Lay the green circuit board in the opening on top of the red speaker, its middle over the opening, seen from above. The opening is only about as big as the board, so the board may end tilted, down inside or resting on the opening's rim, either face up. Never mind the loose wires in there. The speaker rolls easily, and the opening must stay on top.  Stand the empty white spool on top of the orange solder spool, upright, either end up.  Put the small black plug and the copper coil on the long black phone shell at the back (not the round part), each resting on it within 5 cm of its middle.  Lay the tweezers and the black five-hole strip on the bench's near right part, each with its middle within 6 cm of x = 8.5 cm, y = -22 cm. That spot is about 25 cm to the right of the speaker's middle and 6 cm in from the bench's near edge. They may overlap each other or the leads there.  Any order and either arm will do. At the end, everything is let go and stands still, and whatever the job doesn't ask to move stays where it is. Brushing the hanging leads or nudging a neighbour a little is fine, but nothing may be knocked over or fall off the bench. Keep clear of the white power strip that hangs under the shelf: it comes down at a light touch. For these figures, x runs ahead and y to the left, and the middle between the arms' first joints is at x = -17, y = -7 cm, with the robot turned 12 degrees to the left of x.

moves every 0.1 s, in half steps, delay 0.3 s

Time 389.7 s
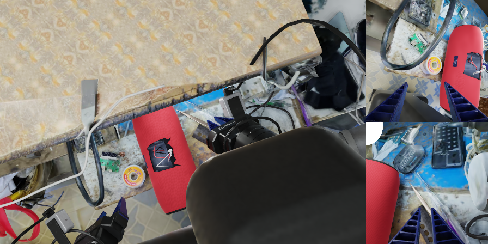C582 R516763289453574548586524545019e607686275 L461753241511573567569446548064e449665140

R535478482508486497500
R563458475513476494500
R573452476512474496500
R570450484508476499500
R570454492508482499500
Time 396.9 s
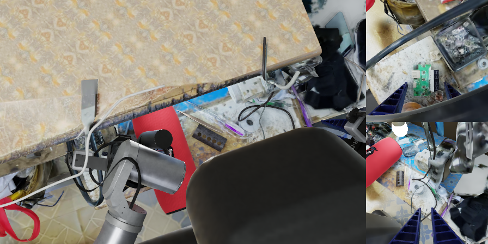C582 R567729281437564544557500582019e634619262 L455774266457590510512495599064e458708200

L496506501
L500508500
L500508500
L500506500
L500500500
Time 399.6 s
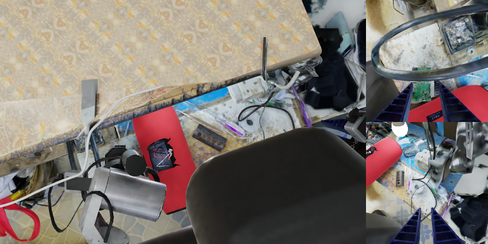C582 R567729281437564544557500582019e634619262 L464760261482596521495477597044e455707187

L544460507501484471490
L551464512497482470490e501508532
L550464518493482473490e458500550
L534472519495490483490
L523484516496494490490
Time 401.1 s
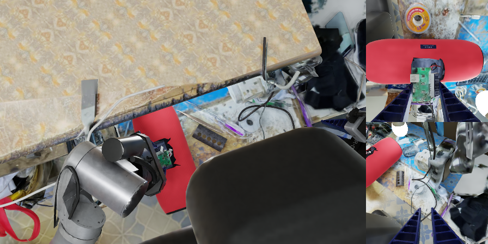C582 R567729281437564544557500582019e634619262 L487745266520596517461493592044e442704202

L496500501
hold
hold
L500504502
L502508502
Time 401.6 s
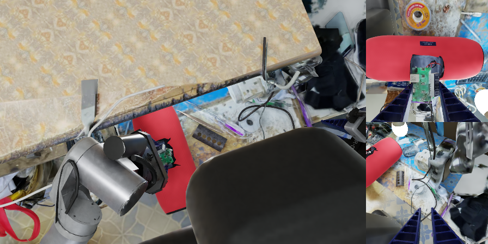C582 R567729281437564544557500582019e634619262 L487744267522596516460494591044e438702204

L502512502e471484509
L502512502e462480513
L496512503500500500490
L502512502
L500510500e479488510
L502510500e474484513
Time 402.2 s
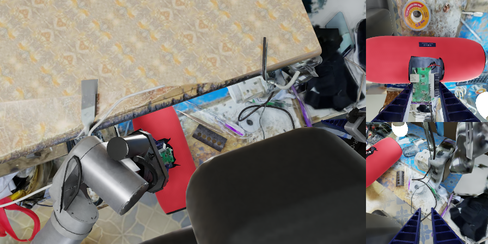C582 R567729281437564544557500582019e634619262 L488746268522596517460493591044e434700205

L498510502
L502508500
L500508500
L502510502e486490511
L502508500e482486513
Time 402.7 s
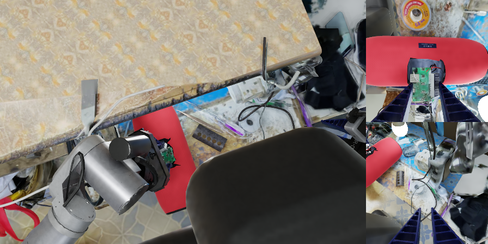C582 R567729281437564544557500582019e634619262 L488749268522596517459494591044e431698206

L498508500
L502510502
L500508502
L502504500
L500500500
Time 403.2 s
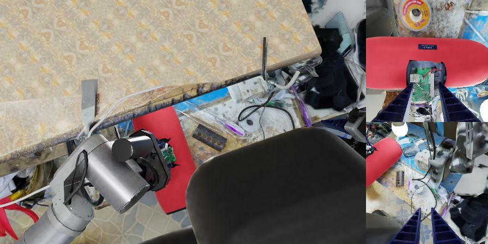C582 R567729281437564544557500582019e634619262 L489751268522596517459494591044e429696207

hold
hold
hold
L502500500500500500514
L502500500500500500507
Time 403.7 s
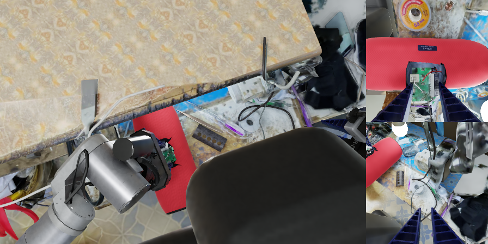C582 R567729281437564544557500582019e634619262 L489751268522596517459494591044e429697208

L500500500500500500505
hold
hold
hold
hold
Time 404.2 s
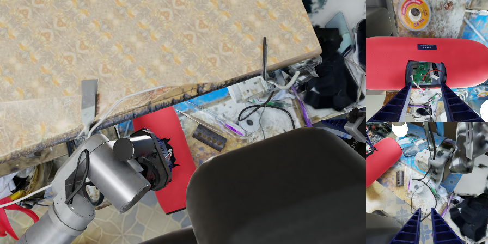C582 R567729281437564544557500582019e634619262 L489751269522596517459493591051e429697208

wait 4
L500482500
L500462500
L499444496505502503500
L500438488509504507500e474476527
L486476488513514516493e465468518
L470516491514522524493
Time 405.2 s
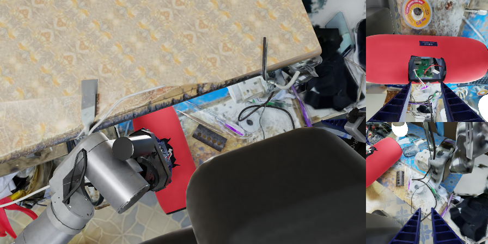C582 R567729281437564544557500582019e634619262 L489745268521596516459493591051e428695209

L462538492512522522490
L458544493510522521494
L458546493506518521492e478480490
L461544494504516522495e484484499
L462542500504518522493
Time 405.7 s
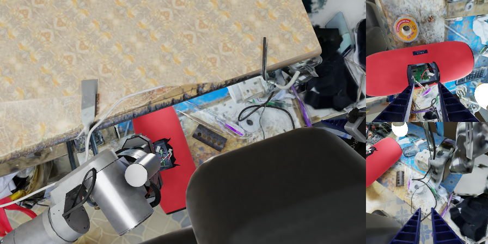C582 R567729281437564544557500582019e634619262 L482746266509596525475478594040e422691211

L466544502501518520495
L466544506497518519500
L465542508497518521500
L467540512497518519500
L475536508494516515500
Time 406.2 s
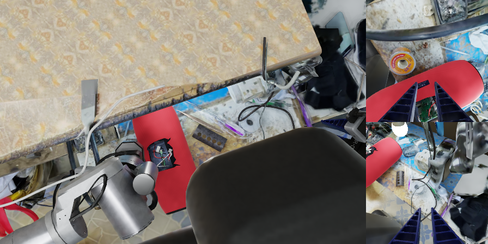C582 R567729281437564544557500582019e634619262 L472757266495596527495472596031e419688210

L481524509498510511500
L489520506497510507500
L489518506497510507500
L489516506499508506500
L492514503499508504500
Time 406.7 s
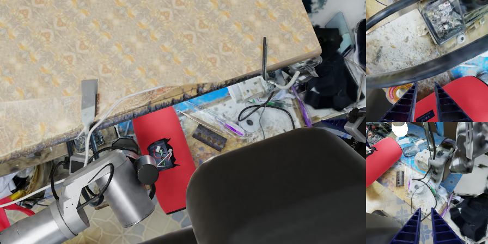C582 R567729281437564544557500582019e634619262 L465766268486596526511476596030e420688213

L496510503498506502500
L496508503498506502500
L496510503498506502500
L494510503498506502500
L496508503
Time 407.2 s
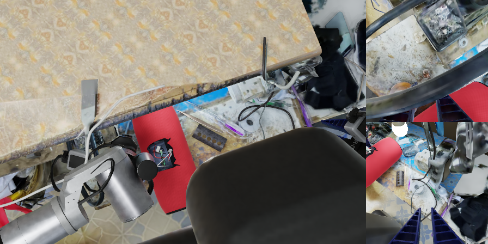C582 R567729281437564544557500582019e634619262 L463769269483595525518478596030e420687215

L496506503498504500500
hold
hold
hold
hold
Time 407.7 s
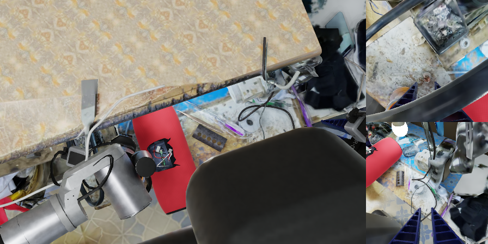C582 R567729281437564544557500582019e634619262 L462771269483596524522480595030e420687216

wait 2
L502504500
L502508502
L503510504
L505512503
L504510501
L504508501
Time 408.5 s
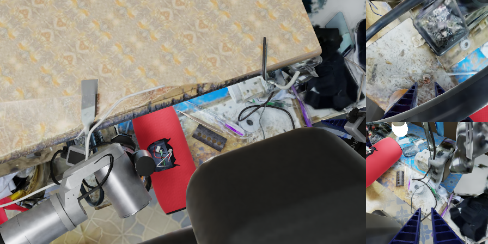C582 R567729281437564544557500582019e634619262 L461772270483596524523480595030e420687216

L500510502
L502508502
L502508500
L502510500
L502508500
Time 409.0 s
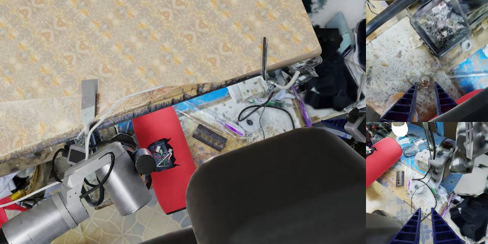C582 R567729281437564544557500582019e634619262 L461774271483596524523480595030e421688216

L504506497
L504508497
L504508497
L504508497
L500500500
